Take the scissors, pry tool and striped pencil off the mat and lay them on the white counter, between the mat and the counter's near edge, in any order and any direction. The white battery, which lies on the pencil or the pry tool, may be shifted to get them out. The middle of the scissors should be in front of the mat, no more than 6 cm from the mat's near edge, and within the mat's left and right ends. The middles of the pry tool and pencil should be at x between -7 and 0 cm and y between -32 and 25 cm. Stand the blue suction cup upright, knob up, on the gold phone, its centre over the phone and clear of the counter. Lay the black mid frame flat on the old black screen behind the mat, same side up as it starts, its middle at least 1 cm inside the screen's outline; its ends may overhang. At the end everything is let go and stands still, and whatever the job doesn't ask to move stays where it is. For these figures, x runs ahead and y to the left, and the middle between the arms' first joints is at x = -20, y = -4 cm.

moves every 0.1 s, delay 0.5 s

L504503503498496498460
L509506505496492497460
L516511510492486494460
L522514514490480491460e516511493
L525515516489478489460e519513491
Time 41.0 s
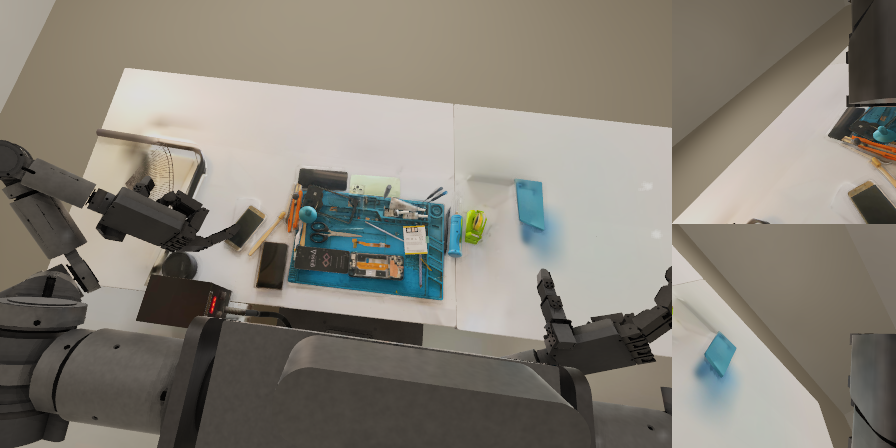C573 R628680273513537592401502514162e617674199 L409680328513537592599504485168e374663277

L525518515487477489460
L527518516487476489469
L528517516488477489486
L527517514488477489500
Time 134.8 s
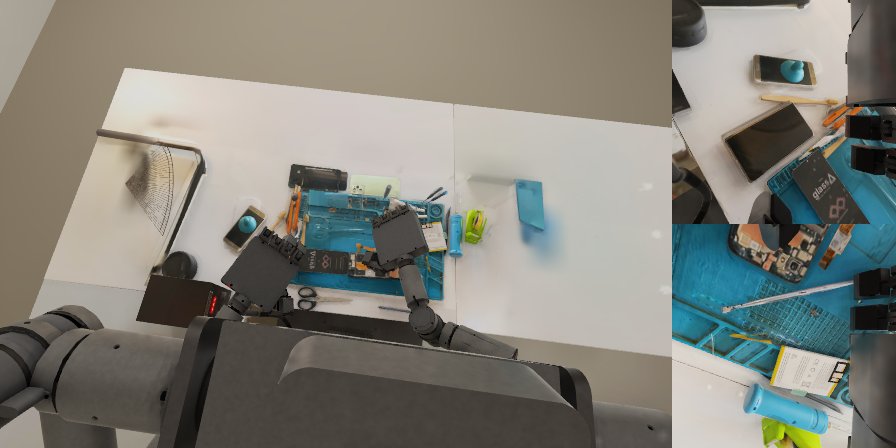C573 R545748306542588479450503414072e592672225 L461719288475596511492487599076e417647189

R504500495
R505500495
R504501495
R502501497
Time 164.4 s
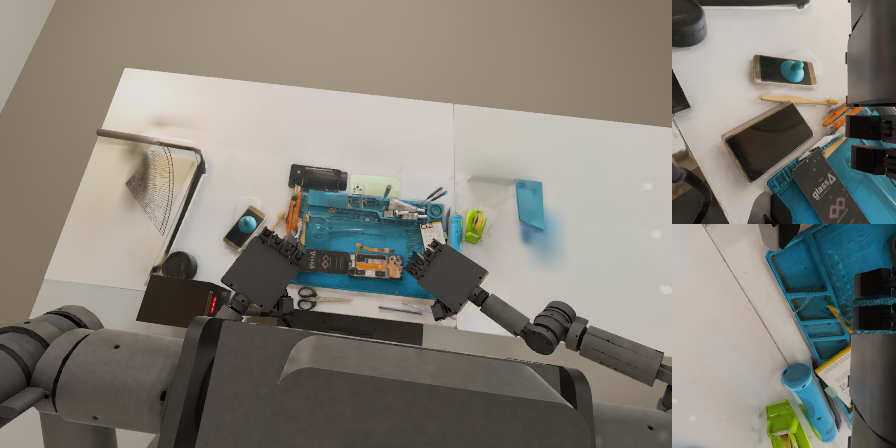C573 R570743282535594500508497400072e652660223 L461719288475596511492487599076e417647189

R497500501
hold
hold
hold
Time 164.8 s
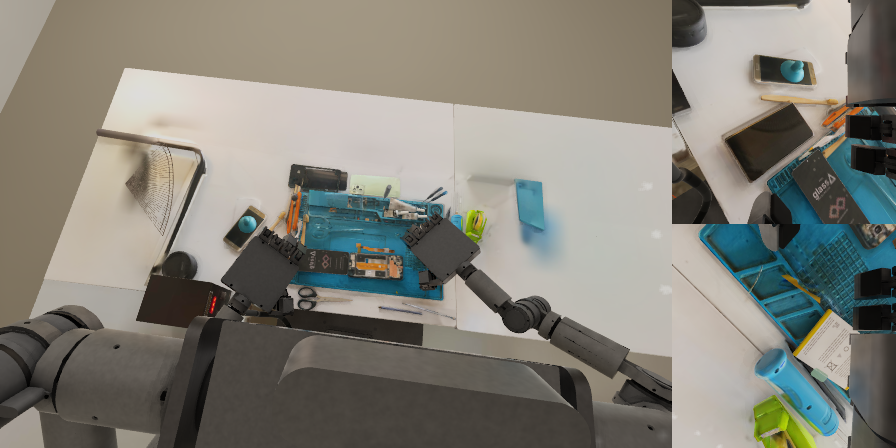C573 R565744298527595486485490402072e639668224 L461719288475596511492487599076e417647189

R500505501499500501500
R500510502
R501508505
R499505504
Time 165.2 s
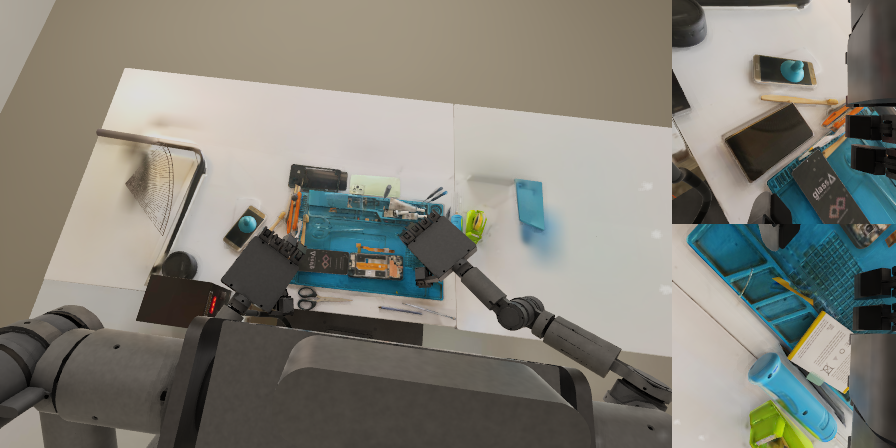C573 R564745299526595485483489402072e637670224 L461719288475596511492487599076e417647189

R497502505
R495500507
R493500508
R492500508
R493500508
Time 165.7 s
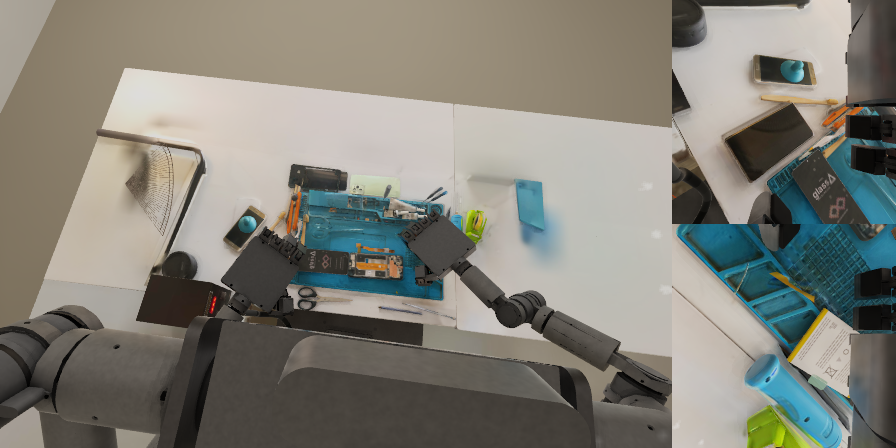C573 R564748300525596484483488402072e637669227 L461719288475596511492487599076e417647189

R492499509
R492499509
R492500508
R492500508
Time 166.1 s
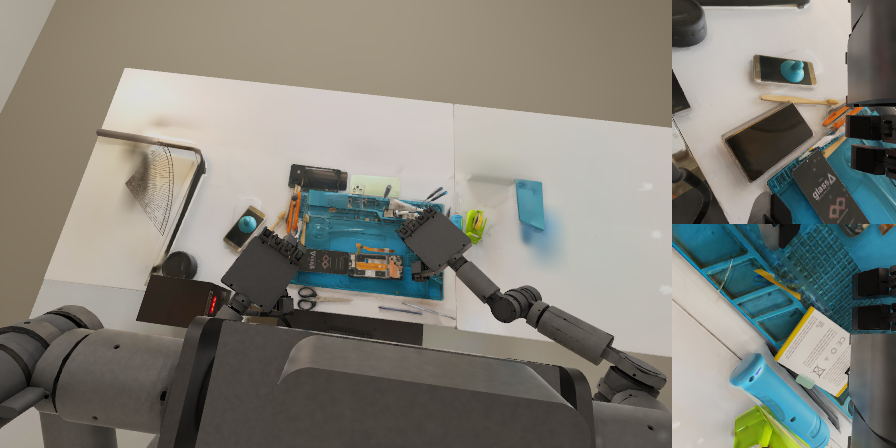C573 R562748303525596484483489402071e634669230 L461719288475596511492487599076e417647189

R492500508
R493499507
R494498506
R498497500
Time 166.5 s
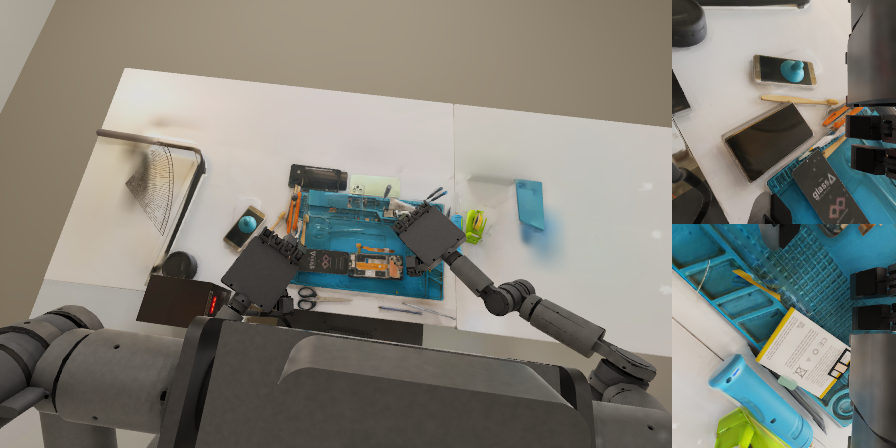C573 R559748307525596484483489402070e631669233 L461719288475596511492487599076e417647189

R503496494
R502494492500505500500
R501494492500510500500
R497495489499512502500
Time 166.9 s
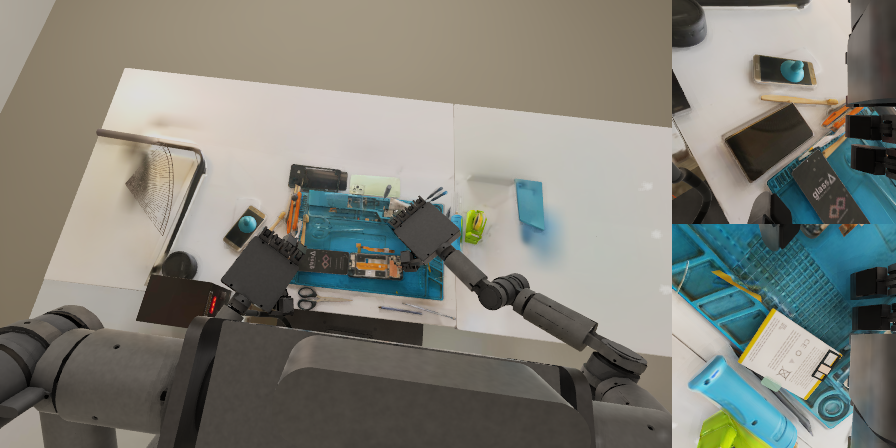C573 R556748310525596484483489402071e628669236 L461719288475596511492487599076e417647189

R497496489499512500500
R496498489499513500500
R494500489499515500500
R496500490500515499500
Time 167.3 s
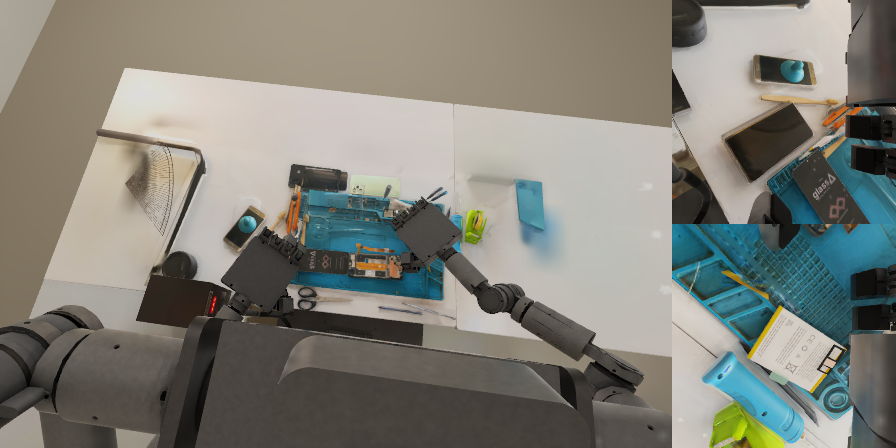C573 R557746308527595484478490403071e626672229 L461719288475596511492487599076e417647189

R495500490500514499500
R496500490499514499500
R495499491499515499500
R496500492500512499500
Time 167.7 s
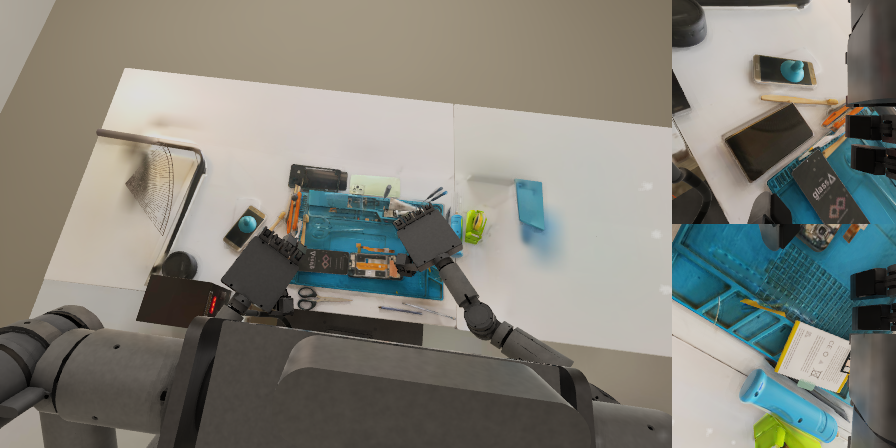C573 R556744304524595479460490409071e615676217 L461719288475596511492487599076e417647189

R496500493500509499500
R498500497500505499500
R498499500e501500504
Re504501503
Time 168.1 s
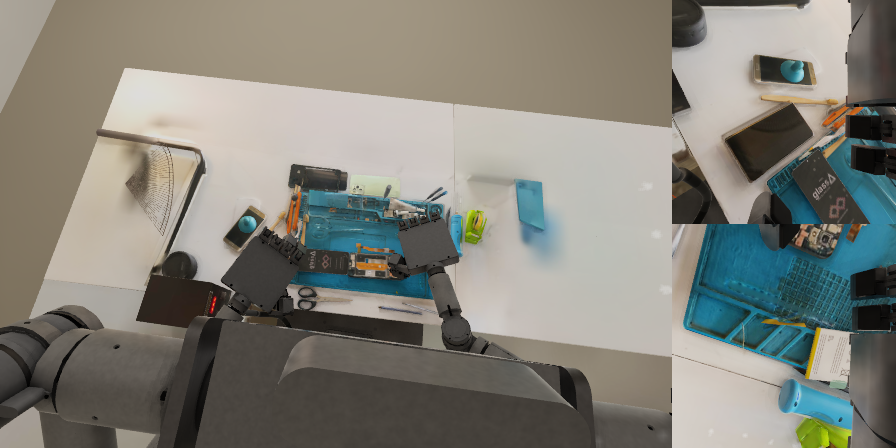C573 R555744301520594474439491421071e604676212 L461719288475596511492487599076e417647189

hold
hold
hold
hold
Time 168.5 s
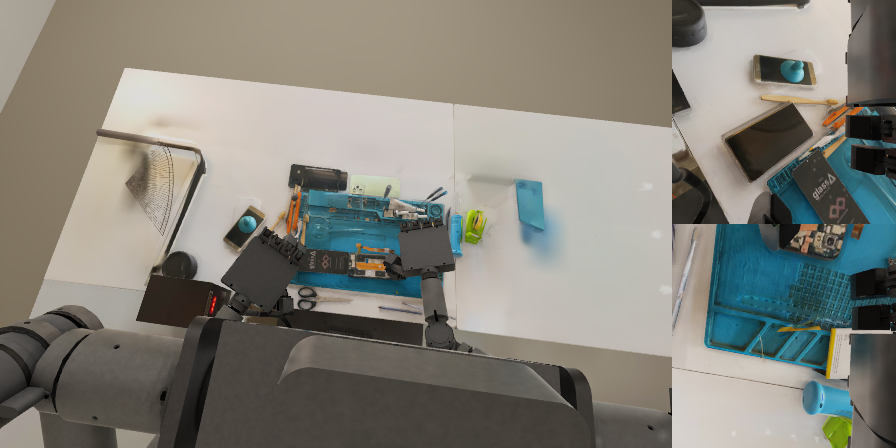C573 R554745298518594471430492429071e597675212 L461719288475596511492487599076e417647189

hold
R492501498
R485502497
R483502498
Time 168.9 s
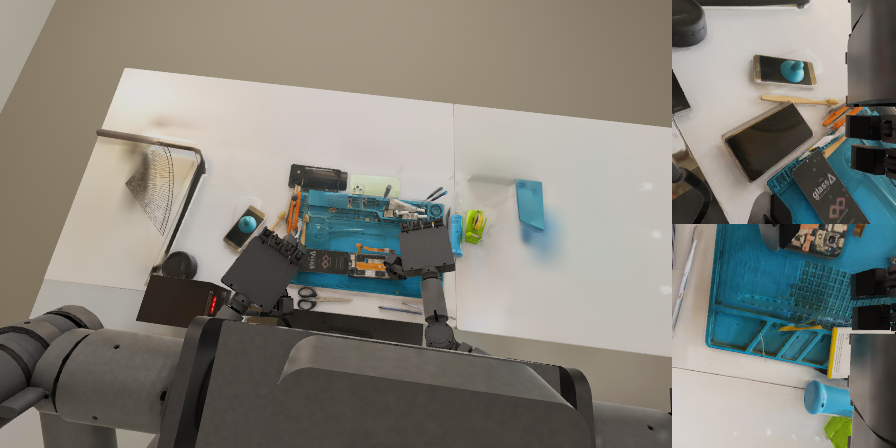C573 R554745298518594471430492429071e598675212 L461719288475596511492487599076e417647189

R485502498
R491505499
R496507500
R496506500e501499510
R495504500e500499510
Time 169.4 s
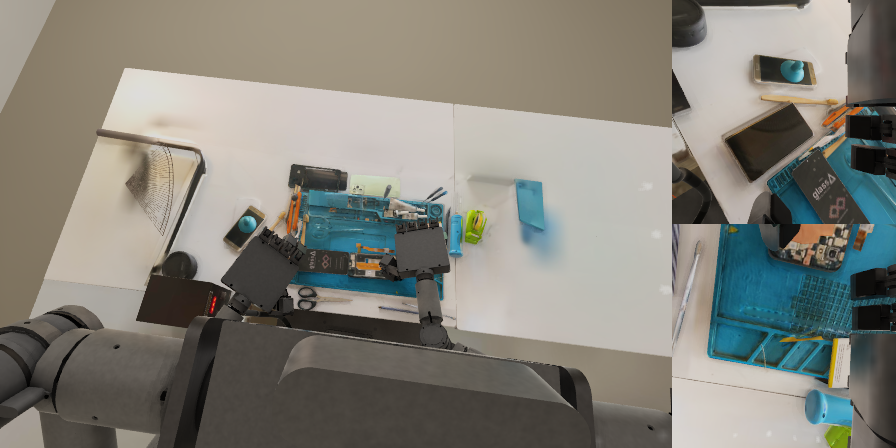C573 R551745298518594471430492429071e595674213 L461719288475596511492487599076e417647189

R494500503
R494500503
R494500504
R495500505
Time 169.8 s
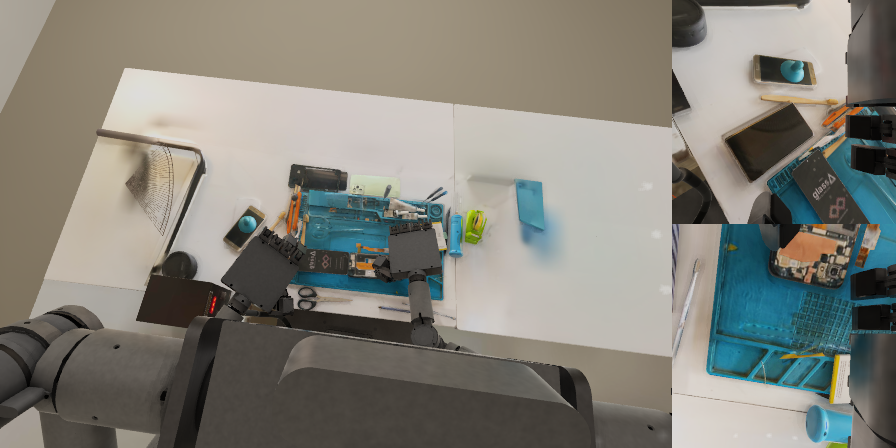C573 R547747297517594471430491429071e592673215 L461719288475596511492487599076e417647189

R495499505
R496499505
R496500505e499498510
R495500505e499498511
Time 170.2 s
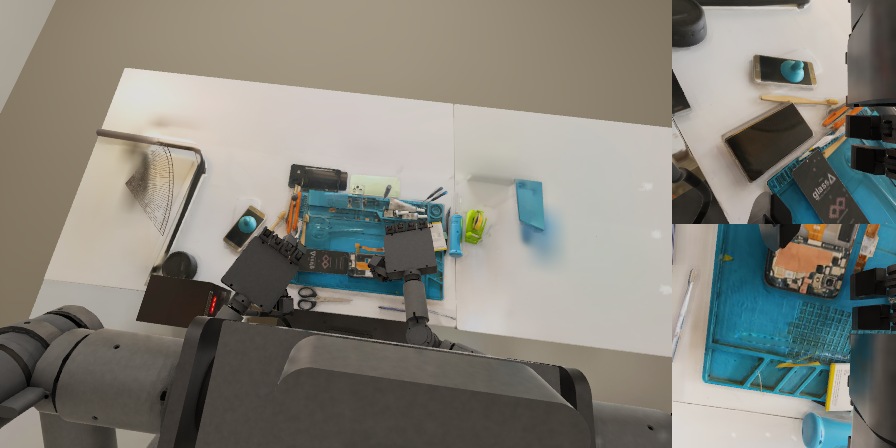C573 R545748298518594472430492429071e590673219 L461719288475596511492487599076e417647189

R497499504
hold
hold
hold
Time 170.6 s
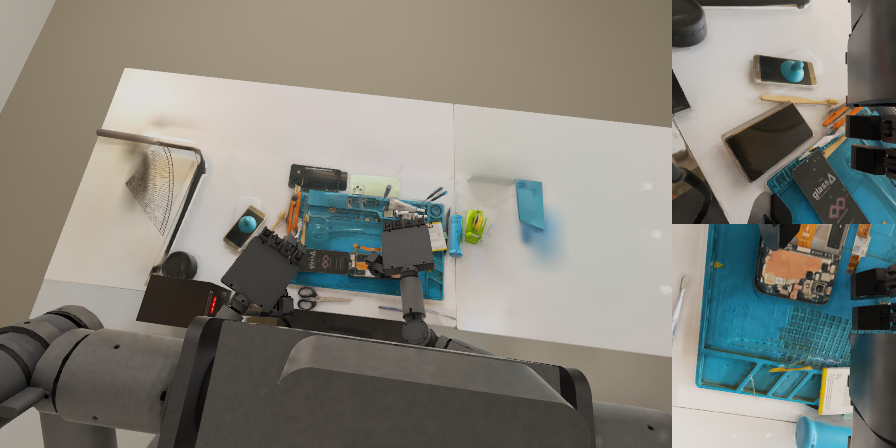C573 R542748300518594471430491429071e588672221 L461719288475596511492487599076e417647189

R500492500
R500483499
R503477497
R507475495500499501500
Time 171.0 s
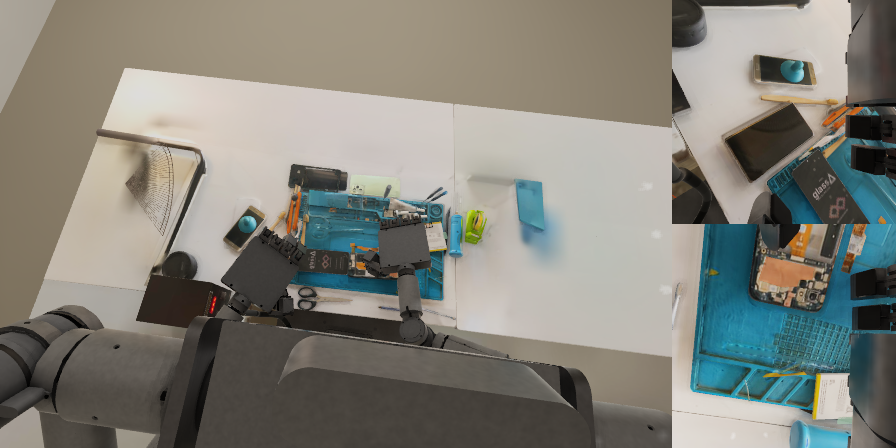C573 R541748301518594472431492428071e588671223 L461719288475596511492487599076e417647189

R519476487500497503500e534510483
R531479480501495503500e548510476
R540481474501494502500
R544480471500494502500
R545479471500494502500
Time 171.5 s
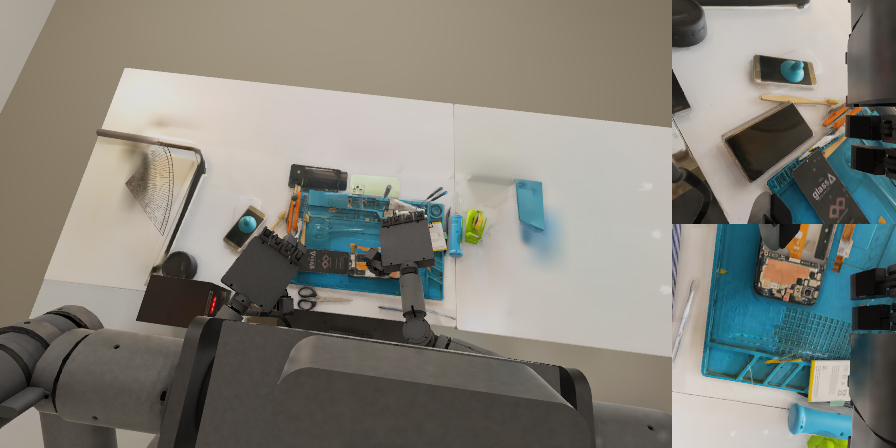C573 R542740301519594472431493428071e593673220 L461719288475596511492487599076e417647189

R544479471501493503500
R544480471501493503500
R546480471500493501500
R542481473500494501500
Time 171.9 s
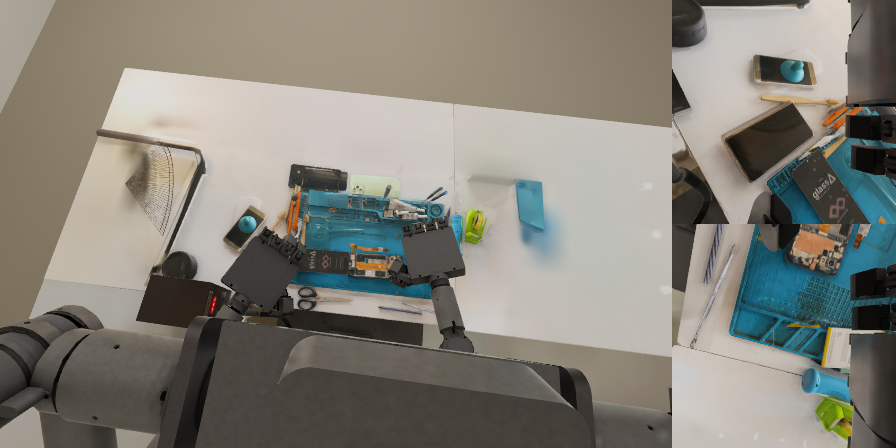C573 R556730291518595475438491422071e611675209 L461719288475596511492487599076e417647189

R537483476501495501500
R527489483501496500500
R519494489500497499500e525475500
R508497495
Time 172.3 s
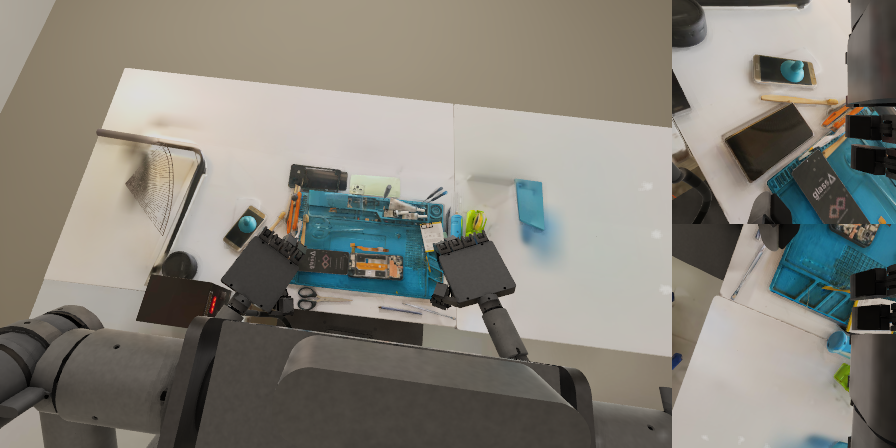C573 R574720279516596478447489416071e636668195 L461719288475596511492487599076e417647189

R502500498
hold
hold
hold
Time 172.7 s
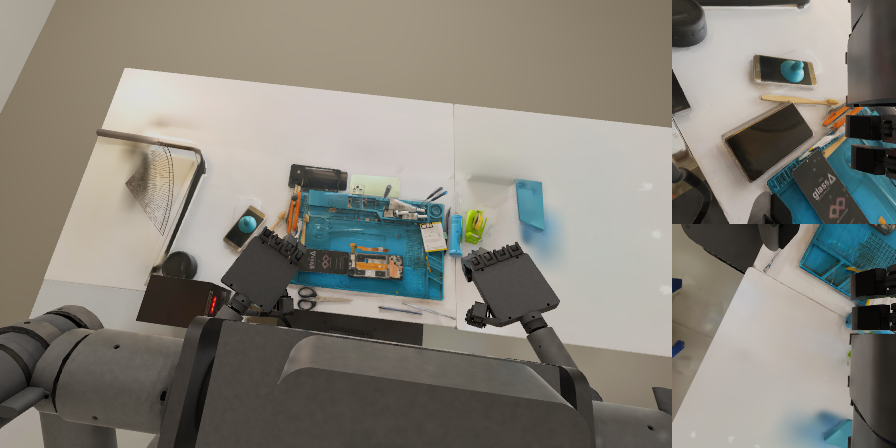C573 R588714270515597480452490413071e654654188 L461719288475596511492487599076e417647189

hold
hold
hold
hold
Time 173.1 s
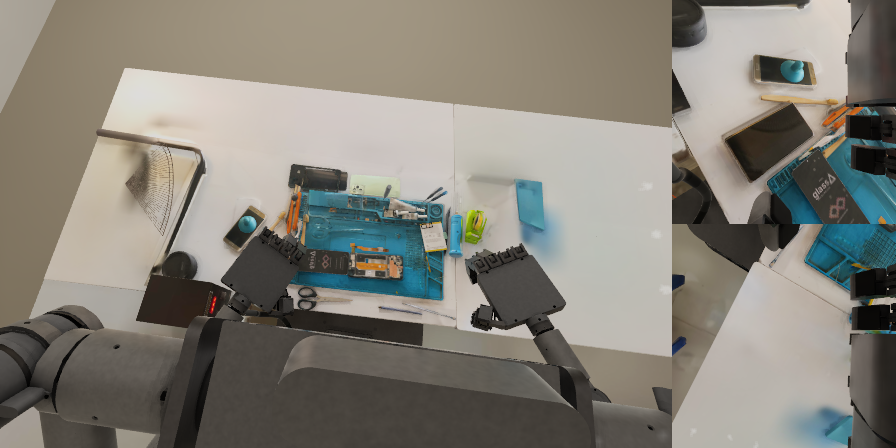C573 R590713269516597480453490412071e657651189 L461719288475596511492487599076e417647189

hold
hold
hold
hold
